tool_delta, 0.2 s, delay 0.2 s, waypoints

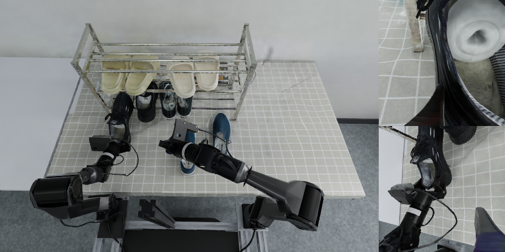R -69 667 288, -55 69 47, 79 61 3, 23. L -320 843 397, 6 45 89, 100 -3 -5, 75. Camera 930, 0 88 48, 100 0 0

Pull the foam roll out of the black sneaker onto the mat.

R500500501501500502499 L485506440504482496460
